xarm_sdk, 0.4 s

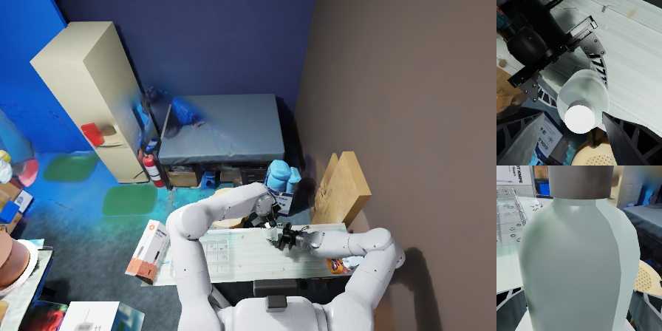R 429 -53 82, 42 81 -40, 89 -45 4, 70. L 427 -42 199, 2 -26 -97, -47 85 -24, 48. Camera -84 77 1257, 63 -2 -78, -4 -100 0
right.set_servo_cartesian([429.4, -52.7, 81.9, 173.9, -66.4, 69.1])
right.set_gripper_position(716)
left.set_servo_cartesian([426.6, -42.0, 198.8, -166.3, -6.1, -152.6])
left.set_gripper_position(497)

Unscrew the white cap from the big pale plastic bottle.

right.set_servo_cartesian([429.7, -54.0, 77.7, 178.4, -73.6, 62.4])
right.set_gripper_position(570)
left.set_servo_cartesian([427.8, -49.9, 192.7, -169.1, -3.9, -159.5])
left.set_gripper_position(488)
